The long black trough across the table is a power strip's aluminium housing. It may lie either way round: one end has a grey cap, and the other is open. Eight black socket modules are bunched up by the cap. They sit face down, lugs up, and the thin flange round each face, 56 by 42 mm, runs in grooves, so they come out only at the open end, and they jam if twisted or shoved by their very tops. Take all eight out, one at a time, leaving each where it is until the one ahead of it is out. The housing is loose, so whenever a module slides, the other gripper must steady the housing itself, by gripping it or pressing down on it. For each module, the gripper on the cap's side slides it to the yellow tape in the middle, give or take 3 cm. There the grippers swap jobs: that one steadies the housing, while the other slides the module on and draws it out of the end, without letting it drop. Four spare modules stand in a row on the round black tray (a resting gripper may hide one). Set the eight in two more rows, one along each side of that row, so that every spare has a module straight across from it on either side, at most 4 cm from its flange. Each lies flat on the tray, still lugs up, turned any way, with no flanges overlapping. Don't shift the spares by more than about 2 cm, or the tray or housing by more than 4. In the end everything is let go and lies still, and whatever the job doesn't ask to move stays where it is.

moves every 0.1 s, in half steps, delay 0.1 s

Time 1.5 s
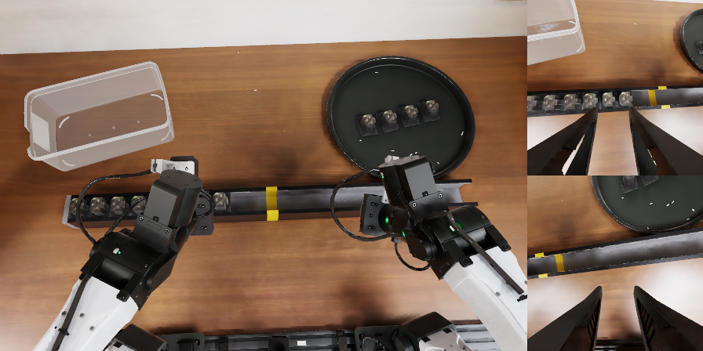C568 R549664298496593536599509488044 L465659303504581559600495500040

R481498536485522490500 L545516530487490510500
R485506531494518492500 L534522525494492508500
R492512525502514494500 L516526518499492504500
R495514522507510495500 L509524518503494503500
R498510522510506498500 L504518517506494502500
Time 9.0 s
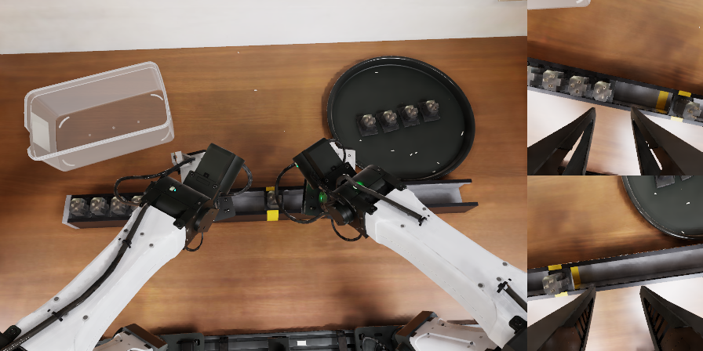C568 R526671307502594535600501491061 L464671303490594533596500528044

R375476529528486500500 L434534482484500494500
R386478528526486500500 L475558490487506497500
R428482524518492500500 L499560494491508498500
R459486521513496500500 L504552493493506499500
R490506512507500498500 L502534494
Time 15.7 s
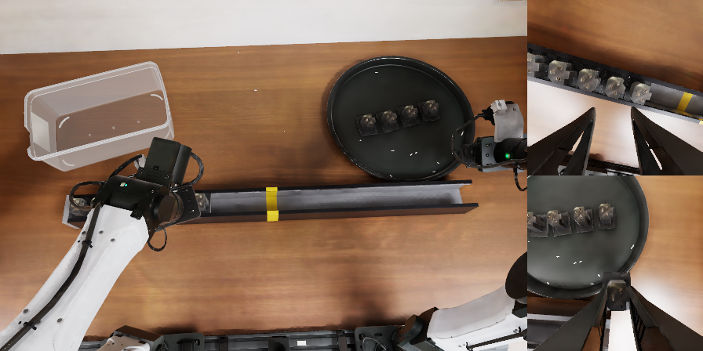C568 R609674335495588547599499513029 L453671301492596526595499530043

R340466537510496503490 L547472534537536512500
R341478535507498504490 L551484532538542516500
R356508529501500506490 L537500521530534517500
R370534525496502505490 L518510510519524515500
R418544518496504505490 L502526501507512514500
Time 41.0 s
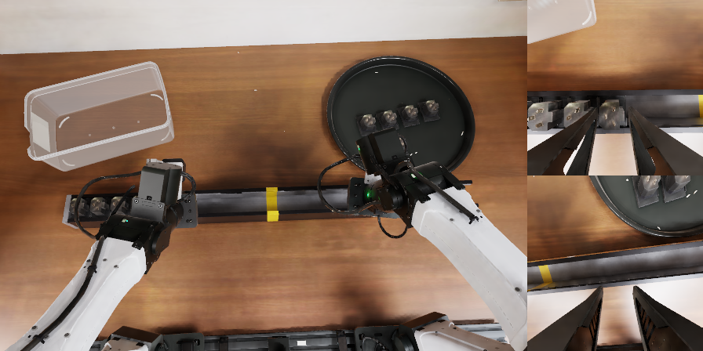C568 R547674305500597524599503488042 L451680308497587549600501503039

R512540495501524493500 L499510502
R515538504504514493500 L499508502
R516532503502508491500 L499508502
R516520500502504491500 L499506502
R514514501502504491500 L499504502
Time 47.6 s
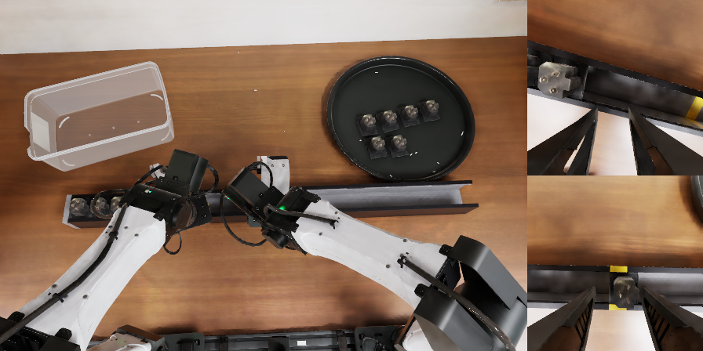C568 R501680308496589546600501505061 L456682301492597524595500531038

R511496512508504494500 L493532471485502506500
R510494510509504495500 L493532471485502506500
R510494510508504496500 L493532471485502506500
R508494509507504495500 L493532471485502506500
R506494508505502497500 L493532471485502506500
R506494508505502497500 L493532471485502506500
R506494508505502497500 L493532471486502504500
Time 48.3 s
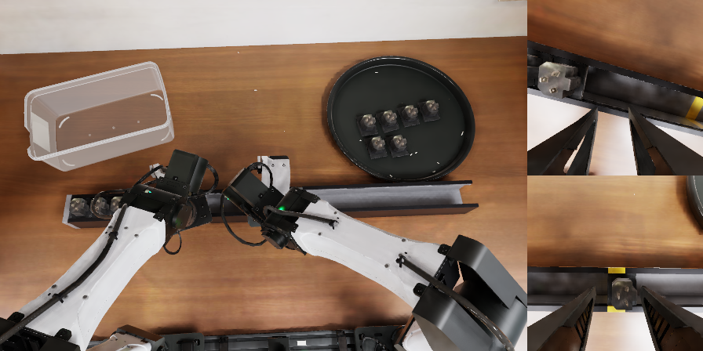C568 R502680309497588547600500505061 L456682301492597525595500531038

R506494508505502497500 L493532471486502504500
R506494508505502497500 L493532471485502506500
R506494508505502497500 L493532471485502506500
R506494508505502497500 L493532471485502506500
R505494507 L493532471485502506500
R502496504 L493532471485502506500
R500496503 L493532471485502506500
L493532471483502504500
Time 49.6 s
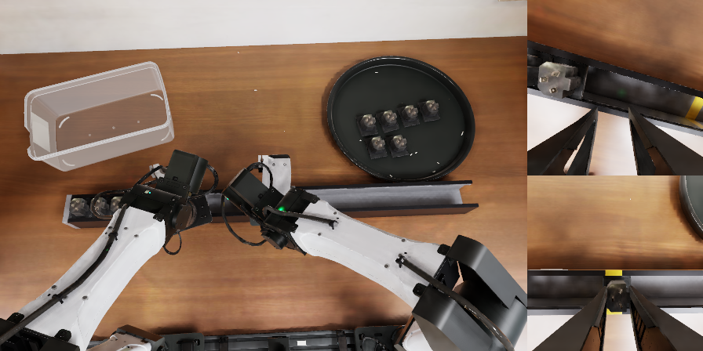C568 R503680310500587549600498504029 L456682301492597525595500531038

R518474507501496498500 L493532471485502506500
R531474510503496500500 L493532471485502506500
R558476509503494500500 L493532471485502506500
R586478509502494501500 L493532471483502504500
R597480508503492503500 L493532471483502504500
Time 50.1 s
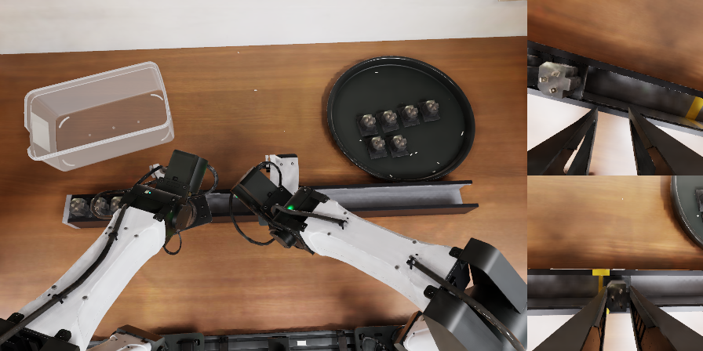C568 R509680310502587549600495504029 L456682301492597525595500531038

R600480508503492503500 L493532471485502506500
R596480507503490503500 L493532471485502506500
R596482507503490503500 L493532471485502506500
R593482507506488502500 L493532471485502506500
R593482507506488502500 L493532471485502506500
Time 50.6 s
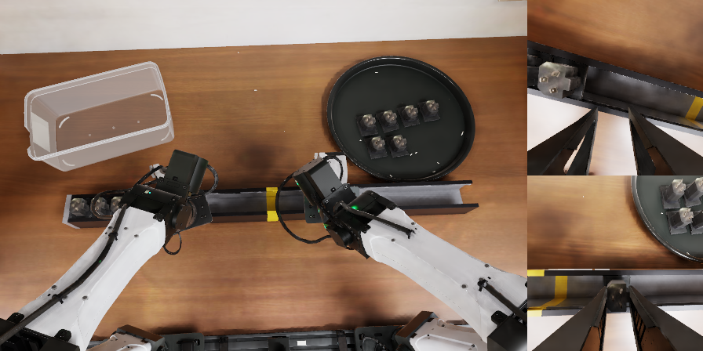C568 R532680311503587548600495503029 L456682301492597525595500531038

R593482507506486502500 L493532471485502506500
R593484507506486502500 L493532471483502504500
R590482507506486502500 L493532471483502504500
R589482509507484501500 L493532471485502506500
R589482509507484501500 L493532471485502506500
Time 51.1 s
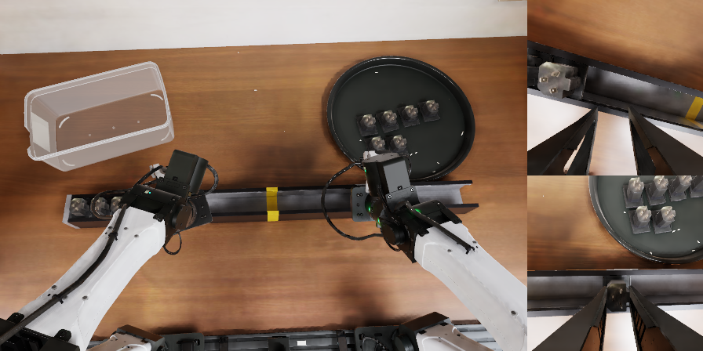C568 R552679311503587549600495502029 L456682301492597525595500531038

R589480511508484499500 L493532471485502506500
R588480516507482501500 L493532471485502506500
R590482520504482501500 L493532471485502506500
R590482520506482502500 L493532471485502506500
R592480521507484501500 L493532471485502506500
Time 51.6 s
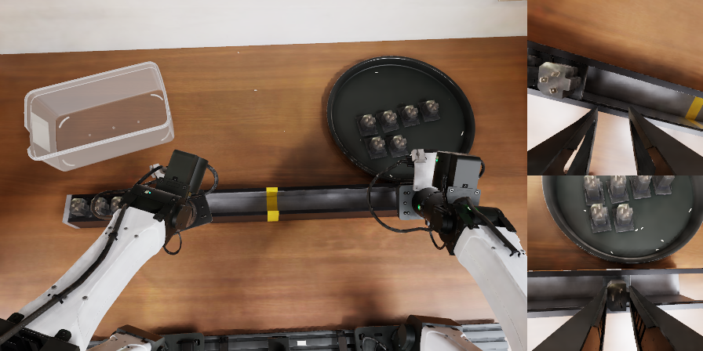C568 R576680312504587549600495502029 L456682301492597525595500531038

R593480520507484501500 L493532471483502504500
R594480521508484499500 L493532471483502504500
R596480519508484499500 L493532471485502506500
R596480519508484499500 L493532471485502506500
R597478518509486502500 L493532471485502506500
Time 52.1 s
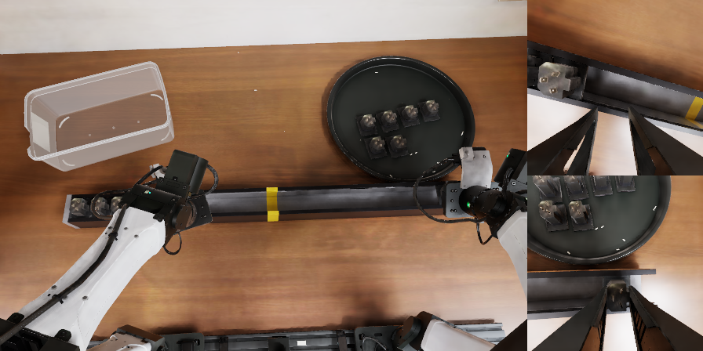C568 R599680313505588548600494501029 L456682301492597525595500531038

R598478519510486500500 L493532471485502506500
R600478518510488500500 L493532471485502506500
R600478518510490500500 L493532471485502506500
R585476523509492505500 L493532471485502506500
R568476528511494509500 L493532471485502506500
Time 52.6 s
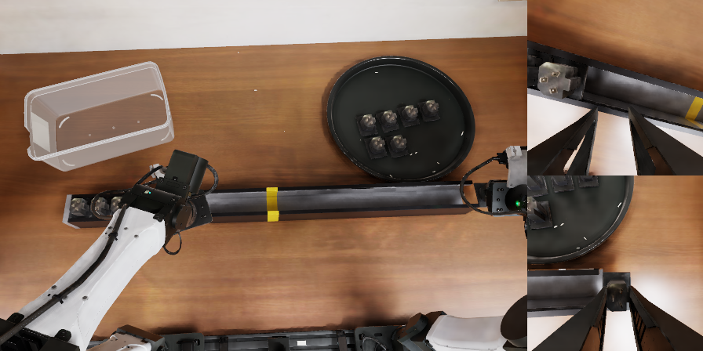C568 R618680313504588547600495501029 L456682301492597525595500531038

R536462561511492509500 L497508487493502502500
R511452590511492506500 L502484504503500500500
R484444617512492505491 L504454508507500498500
R459444632512492505491 L505424512511500496500
R424456627510490503492 L505396519515500497500
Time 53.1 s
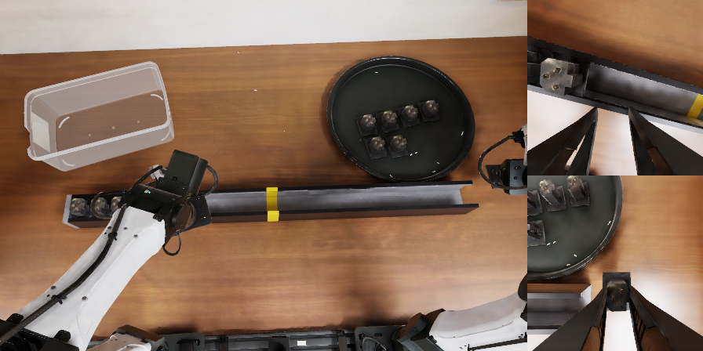C568 R624677326499589547600499505029 L456681299492597523595501531038

R401466620510488503490 L504382524518500497500
R377484611507486504490 L479418522523512501500
R374494609509486502490 L460452524527524504500
R394522578505490504490 L436476527534538512500
R417542551501494506490 L423492524534552518500
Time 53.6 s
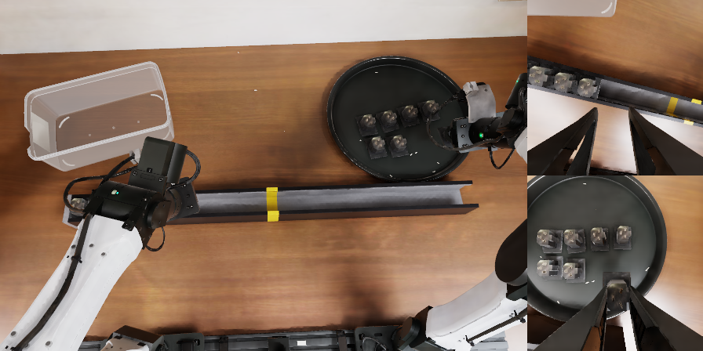C568 R600676348492588548598499519029 L452667304494593537596495528038

R457548527498500506490 L440502516524548518500
R482552509498502506490 L466508506514542514500
R494550498498502506490 L496530499502532510500
R494546495 L505546497496520505500
R494532498 L507536495493512502500
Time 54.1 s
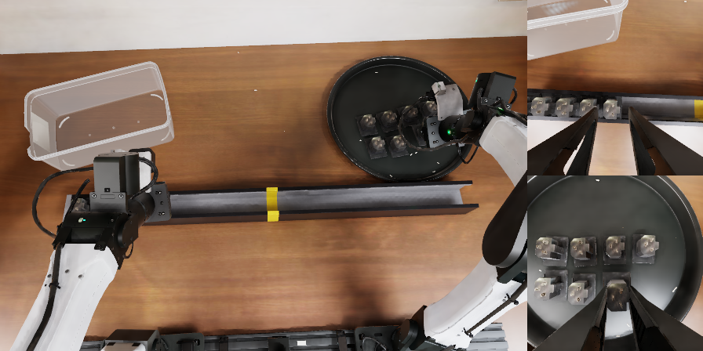C568 R592686353491588547598499521029 L441670308496586551600500508038

R494522498 L504524495494508501500
R494510498 L504506498
R496506499
R494504501
R494504501
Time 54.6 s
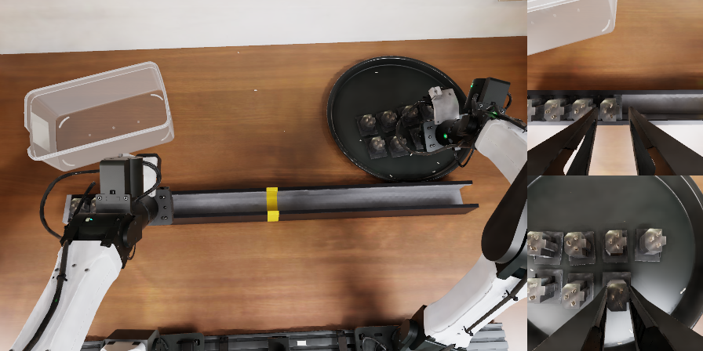C568 R592689352491588547598499521029 L442674307497588548600501504038

R494504501
R494504501
R494504501
R494504501
R496504499
R496502499
R494500501
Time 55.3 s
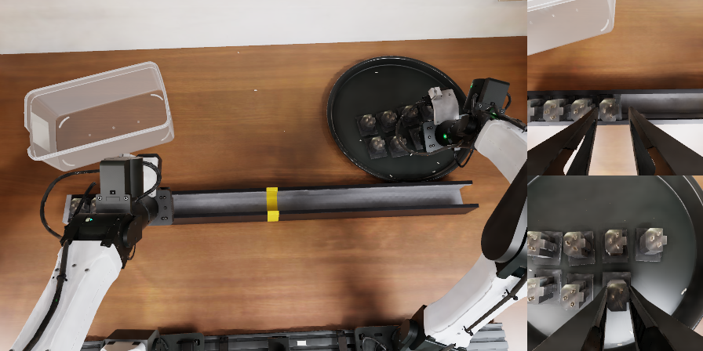C568 R592689353491588547598500520029 L442674307498588548600501503038

R494500501
R494500501
R494500501
R494500501
R494498501
R496500499
R497498500
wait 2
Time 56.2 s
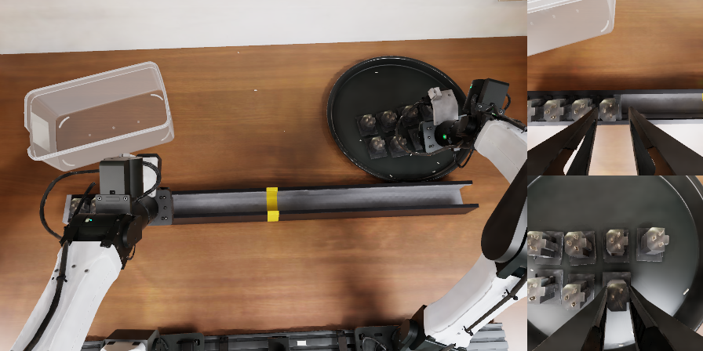C568 R592689352490588547598500520029 L442674307498588548600501503038

hold
R500504500
R500510500500500500490
R501518498
R500524497
R501518496498500499515
R500510497498500499515
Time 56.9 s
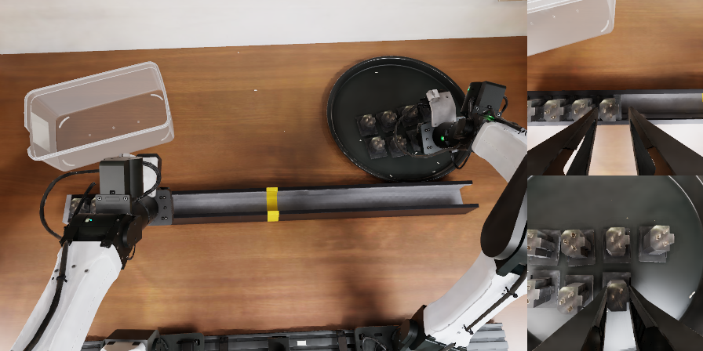C568 R592691353489587547598501521029 L442674307498588548600501503038

R501508496498500499510
R503506497
R506468508505500497500 L497500500
R511432522512500495500
R509412520515500494500 L494500501
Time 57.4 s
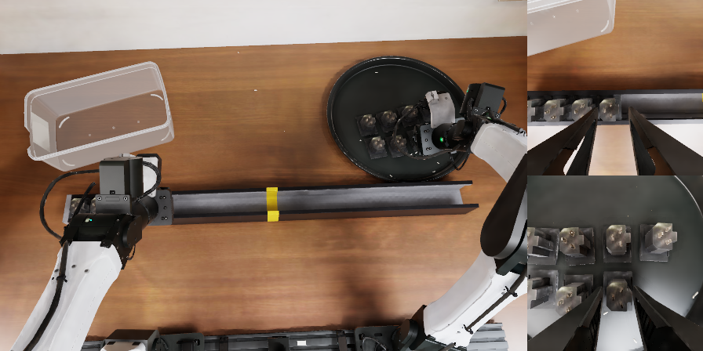C568 R592693352489588547598501521042 L442674307498588548600501503038

R511390525516500493500 L490500502
R509366523518502494500 L490502502
R508354525519502492500 L493502502
R486376491512508495500 L496512502
R462402458504514495500 L497520500
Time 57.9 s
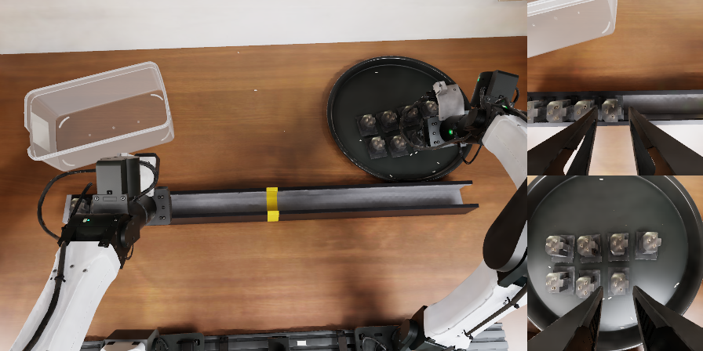C568 R591683351489588545598502520042 L441674308498587549600501503038

R428430420495522496500 L497532497
R409460391487532497500 L495538496
R403476379484540497500 L497540495494500501500
R409482378485546496500 L497536495494500501500
R414482377487550494500 L497526495
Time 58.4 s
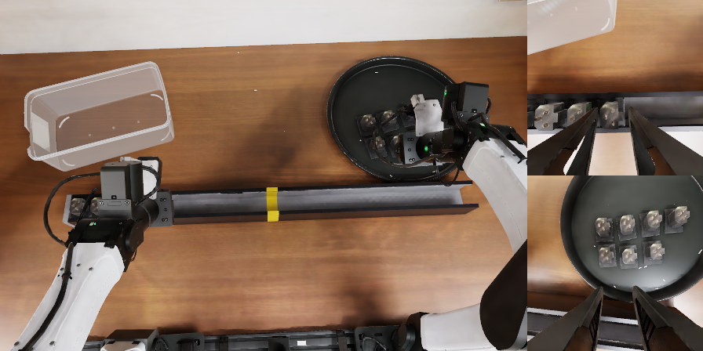C568 R571673332492592538599505510042 L441678308498586550600501503038

R416484379487552494500 L498518496
R424486388489552494500 L497512497
R431486399492552494500 L497510497
R458502434497544495500 L497510497
R480518468502538494500 L497510497
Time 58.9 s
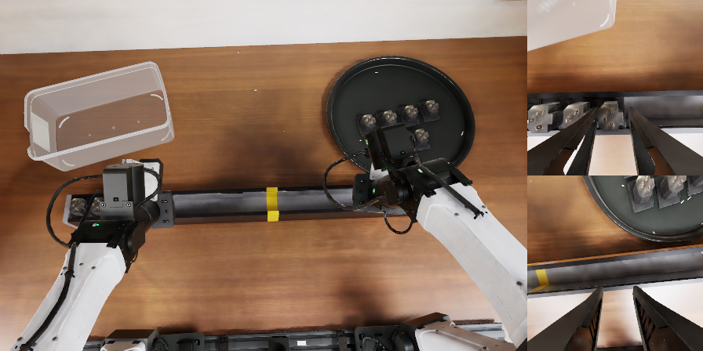C568 R550674307499597524600503492042 L441680308498586550600501503038

R502530488504528493500 L497510497
R510536498504518493500 L497510497
R516534500502510491500 L498508499
R516526500502506491500 L498506499
R516516500502502491500
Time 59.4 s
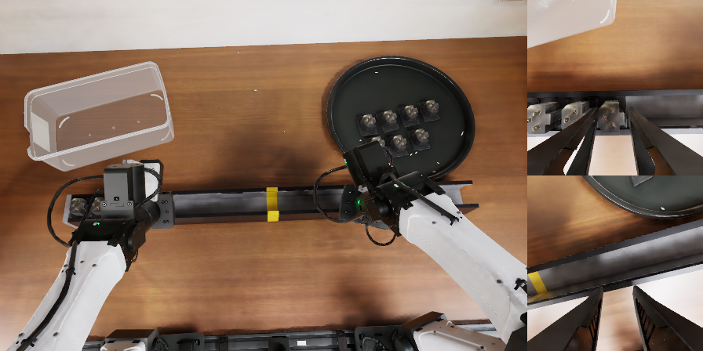C568 R546681303503597522597503477042 L441681307498587549600501503038

R514512499500502490500
R516514493498502490500
R518516491498502490500
R519520487496502489500
R521526481492502488500
R522526479492502488500
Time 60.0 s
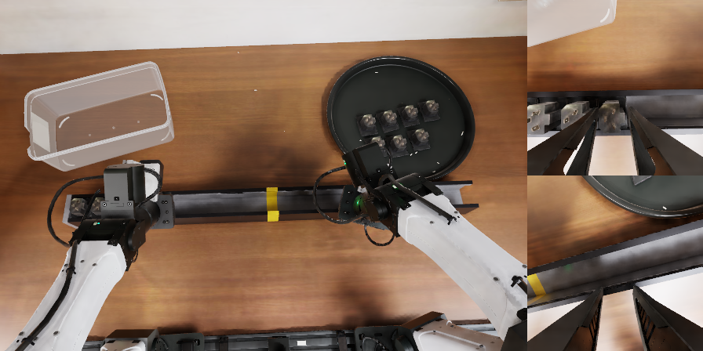C568 R546682303503597523597503476042 L441681307498587549600501503038

R522528479492500488500
R522528479492500488500
R522528479492500488500
R521528478490500487500
R521528478490500487500
R522528479492500488500
R522528479492502488500
R522528479490500487500
R522528479490500487500
R522528479490500487500 L500500500499498494488
R522528479490500487500 L500500500499498492488
R522528479492500488500 L507496504502496491494
R522528479492500488500 L515492504502494491500
R522528479490500487500 L542486512504492493500
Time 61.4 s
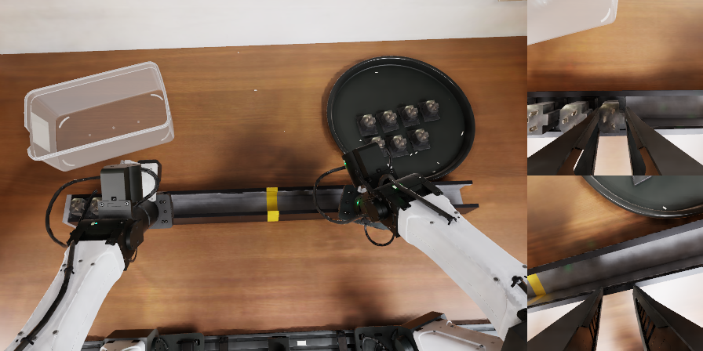C568 R546682303503597523597503476042 L440681308499587549600499504029

R521528478490500487500 L567478516505490494500
R522528479490500487500 L590478517507492495500
R522528479490500487500 L594478518505488497500
R522528479490500487500 L598476519507488498500
R522528479490502487500 L601476519508486496500
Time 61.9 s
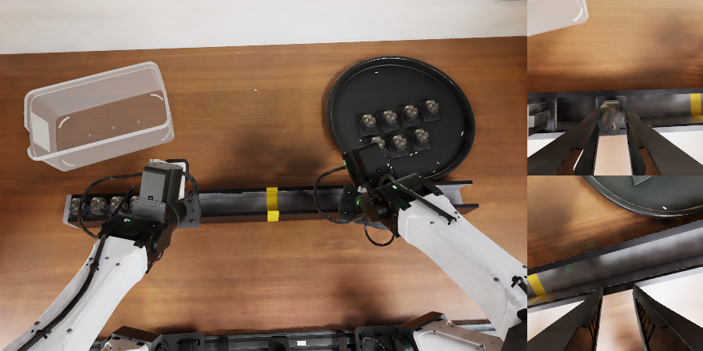C568 R546682303503597523597503476042 L456681308503587549600496502029

R522528479490500487500 L600476518508486496500
R522528479490500487500 L598476519508486496500
R522528479490500487500 L598474519507486498500
R522528479490502487500 L598474519508486499500
R522528479490500487500 L603474520510486498500
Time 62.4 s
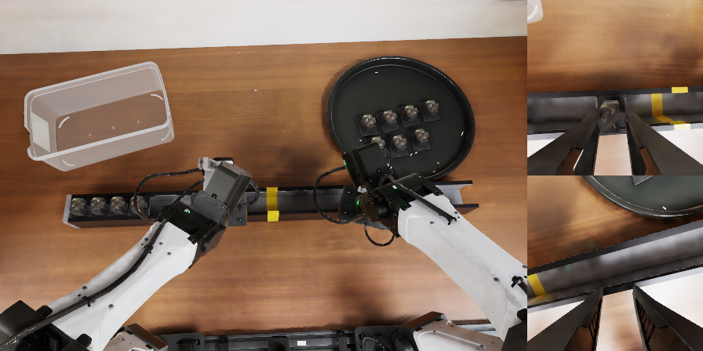C568 R546682303503597523597503476042 L478681308504588548600496501029

R522528479490500487500 L604474519511488496500
R522528479490502487500 L601474519510488498500
R522528479490500487500 L601474516508490499500
R522528479490500487500 L578474515510492503500
R522528479490500487500 L557474516511492509500
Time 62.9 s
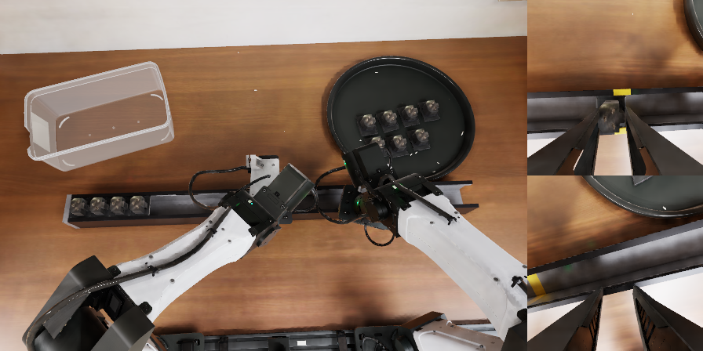C568 R546682303503597523597503476042 L499681309503588547600497501029

R522528479490502487500 L528476516511492509510
R522528479490500487500 L519476515511494506510
R512514489495500493500 L508456512514494499506
R500500500500500500500 L510440510517496496500
R498474509506500502520 L510422500515496494500
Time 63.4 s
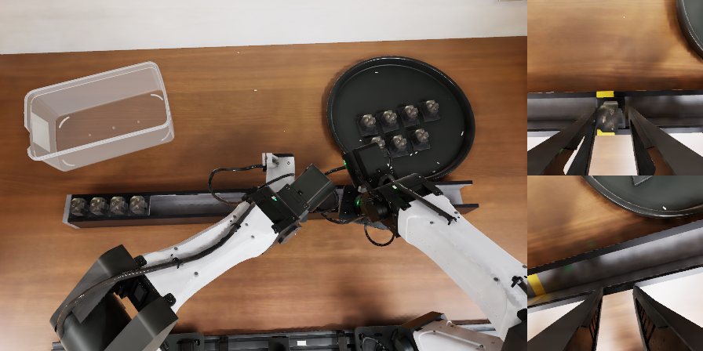C568 R546682303503597523597503476042 L503680310499588548600500502038

R494446516512500505520 L509404495515496494500
R497420516513500503510 L503406497513494490500
R496394520516500503500 L493418502509492489500
R486402527519500502500 L442452491498486493500
R476426526519498502500 L400478482490482497500
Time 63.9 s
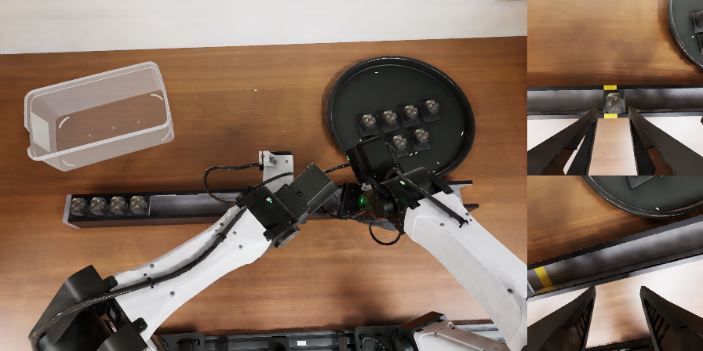C568 R546675302502598522597503476061 L501671307499588548600500503038

R436458527520490498500 L357490475483476496500
R405474530524486496500 L341498470477474497500
R376480537531482494500 L344494469477476494500
R370478538533484491500 L350494472477478494500
R368472541538486492500 L390504479482488493500
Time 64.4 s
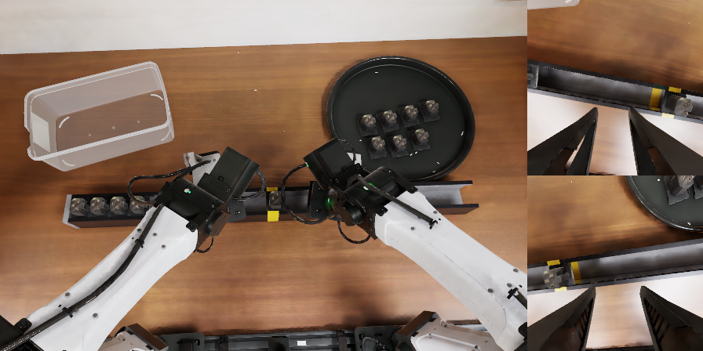C568 R527672304498595530599506491061 L469671303491594534597500526038

R366468543540486492500 L425516487489494494500
R394466540536490494500 L466544488490502497500
R418466536531494494500 L488564493490506500500
R464482528524500493500 L499556492492506501500
R490500518516502493500 L498546490493504502500
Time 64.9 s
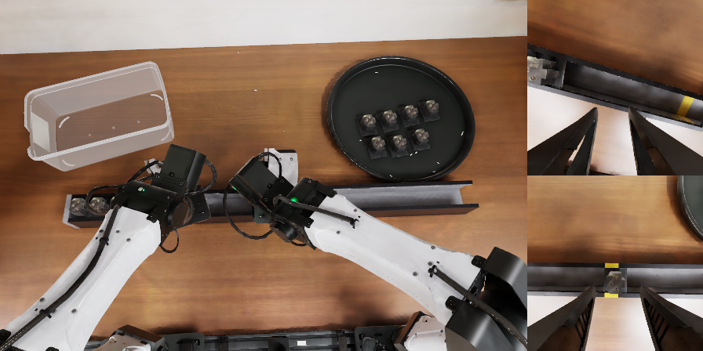C568 R504673307496590542600503504061 L456677301491596527595500532038

R506512515512504492500 L499526494496502502500
R511524512509504492500 L498518496
R513532506508504491500 L498514493
R513528506506502492500 L496516489493500502500
R511516506508502494500 L494522482489500504500
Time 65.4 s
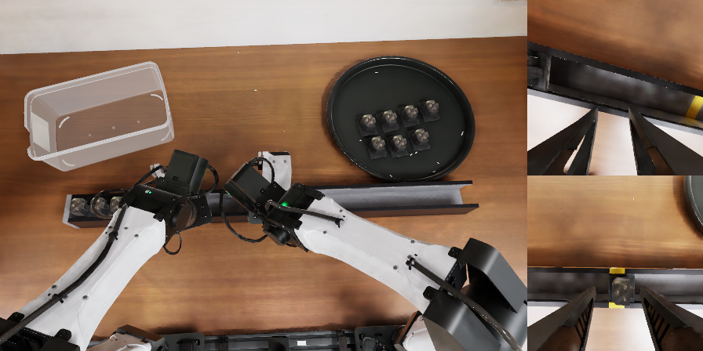C568 R502678309496589546600502505061 L456682301492597525595500530038

R509508505508502494500 L492524478489500504500
R509500505508502494500 L492528475488500505500
R509496505508502494500 L492530472485500506500
R508494506508502494500 L492530472486500504500
R509494508508502494500 L492530472486500504500
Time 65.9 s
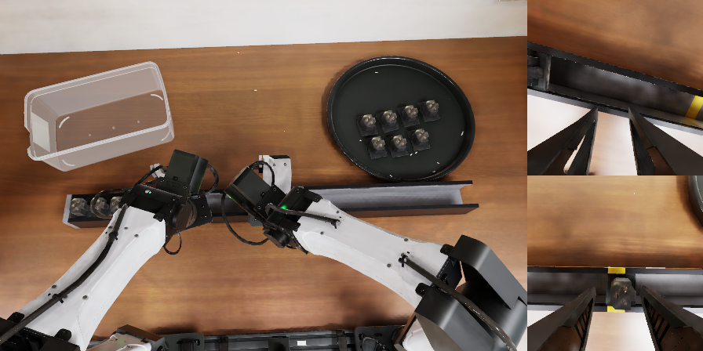C568 R502680309496589546600502505061 L456682301492597525595500530038

R509494508507502495500 L490530474486500507500
R509494508507502495500 L490530474486500507500
R508494506507502495500 L490530474486500507500
R508494506507502495500 L492530472486500504500
R508494506507502495500 L492530472486500504500
R509494508507502495500 L492530472486500504500
R508494506507502495500 L492530472485500506500
R508494506507502495500 L490530474486500507500
R508494506507502495500 L490530474486500507500
R506496505507502495500 L490530474486500504500
R506496505507502495500 L492530472486500504500
R506496505505502497500 L492530472486500504500
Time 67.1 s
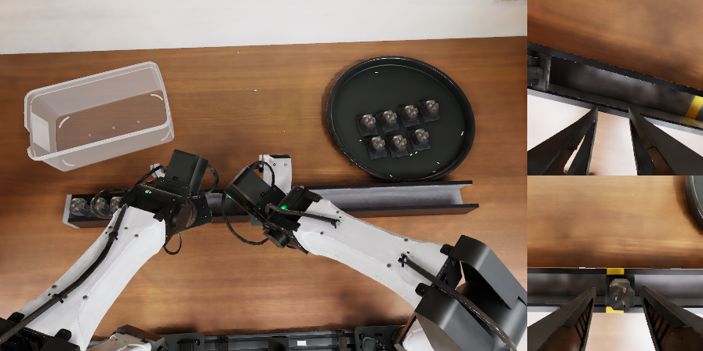C568 R503680309497588547600501504061 L456682301493597525595500530038

R506496505505502497500 L492530472486500507500
R506496505505502497500 L490530474486500507500
R506496505505502497500 L490530474488500505500
R506496505505502497500 L492530472486500504500
R506496505505502497500 L492530472486500504500
R505496504 L492530472485500506500
R503496503 L492530472486500507500
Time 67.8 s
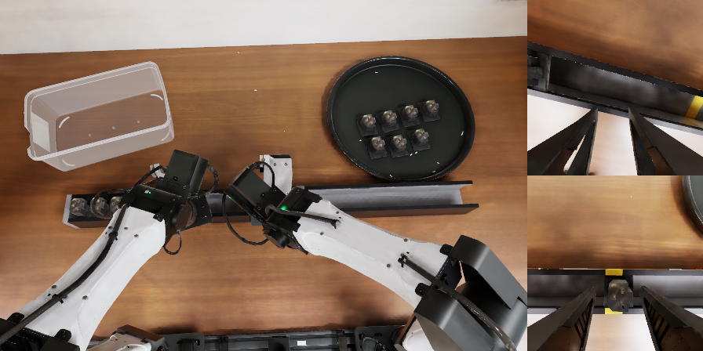C568 R503680309498588548600500504061 L456682301493597525595500530038

L490530474486500507500
L492530472485500506500
L492530472486500504500
L492530472486500504500
R500500500498500499465 L492530472486500504500
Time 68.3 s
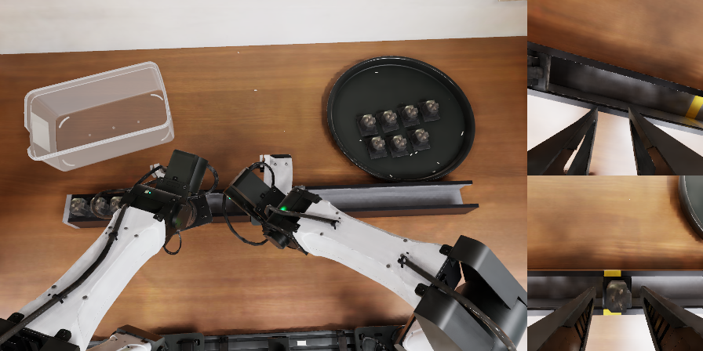C568 R503680310499587549600499503061 L456682301493597525595500530038

R500502500500500497465 L492530472486500507500
R500492503500498497482 L490530474486500507500
R503482505 L490530474486500507500
R519478508500496497500 L492530472486500504500
R532472511503494497500 L492530472486500504500
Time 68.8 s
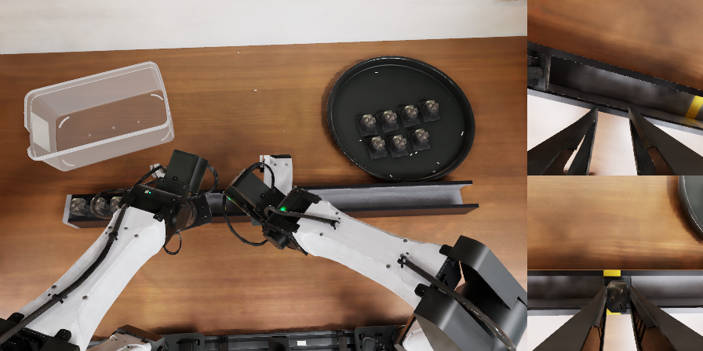C568 R504680310500587549600498504029 L456682301493597525595500530038

R560474508503494500500 L492530472486500504500
R587478507503494500500 L492530472485500506500
R600480510503494500500 L490530474486500507500
R600480510503492500500 L490530474486500507500
R599480509504490501500 L492530472485500506500
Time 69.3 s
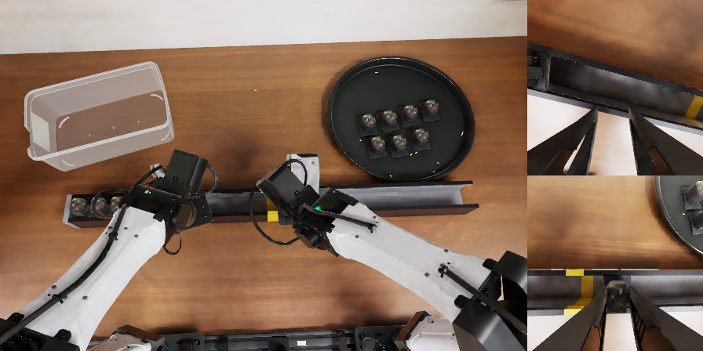C568 R519680310502587549600496503029 L457682301493597525595499530038

R596482509504488501500 L492530472485500506500
R595482508504488501500 L492530472486500504500
R595482508504488501500 L492530472485500506500
R593482510504486501500 L492530472485500506500
R593482510506486499500 L490530474486500507500
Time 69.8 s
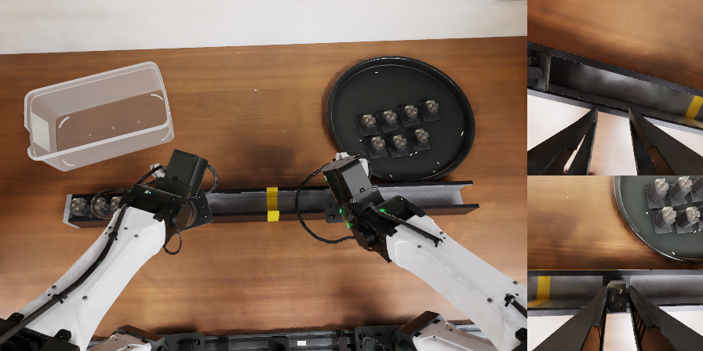C568 R541680311502587549600496503029 L457682301493597525595499530038

R593482510506486499500 L492530472485500506500
R590482510506484499500 L492530472485500506500
R591480513508484499500 L492530472485500506500
R590476517508482499500 L492530472485500506500
R591480518506482499500 L492530472485500506500
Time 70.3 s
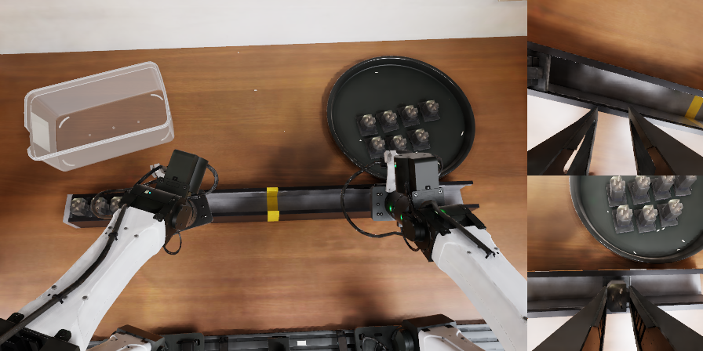C568 R564679312504587549600495501029 L457682301493597525595499530038

R593482522506482499500 L492530472485500506500
R590480523506482499500 L492530472485500506500
R593480522506484499500 L490530474486500507500
R593480522507484501500 L490530474485500506500
R596480522507484501500 L492530472485500506500
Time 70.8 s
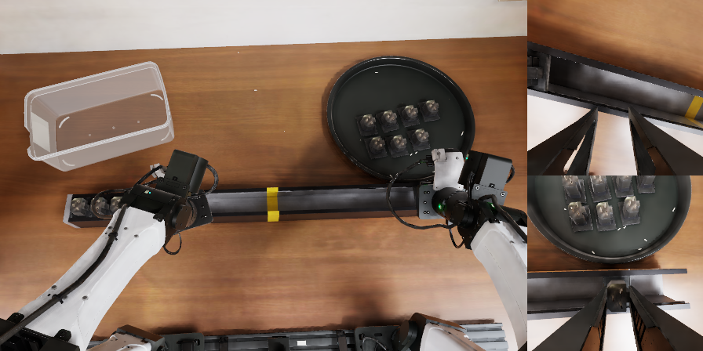C568 R586680312505587548600493501029 L457682301493597525595499530038

R596480522509484502500 L492530472485500506500
R596480522509484502500 L492530472486500507500
R597480521509484502500 L490530474486500507500
R597480521509486502500 L490530474485500506500
R600478520510486500500 L492530472485500506500
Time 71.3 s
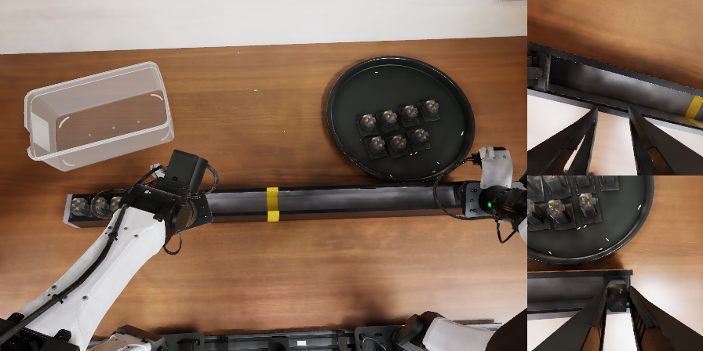C568 R608680313505588548600494501029 L457682301493597525595499530038

R600480520510488500500 L492530472486500507500
R583478525509490505500 L490530474486500507500
R565474531510492510500 L492530472485500506500
R533462566510492510500 L496504492496500502500
R512452595509494508500 L502476510506500499500
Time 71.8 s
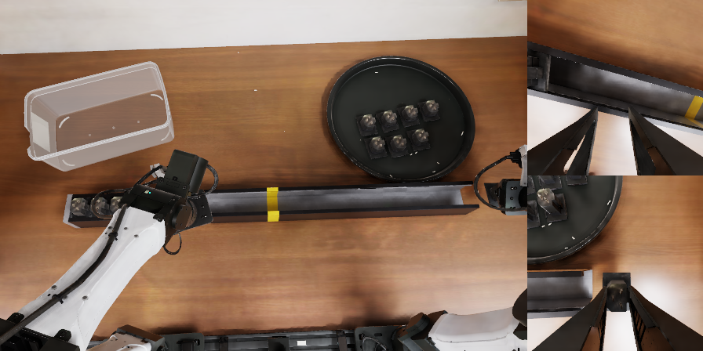C568 R625680314502589546600497501029 L457682301493597525595499530038

R485448625511492506491 L504448511508500499500
R464448641512490505491 L504418514513500497500
R439466646509486505492 L503392521517500496500
R420482644506482505490 L501384521517500496500
R416504630505482504490 L466420519520510501500
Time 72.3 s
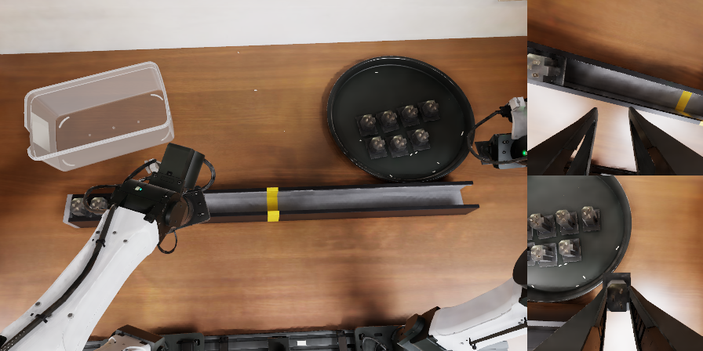C568 R619674339496588548599499511029 L456673300493597525595499530038

R423518618506482502490 L435456519525520505500
R452538574505490504490 L396478526532536511500
R474552538501496506490 L376492522533548520500
R491550514 L399498515526550519500
R499552502 L435502506517550517500
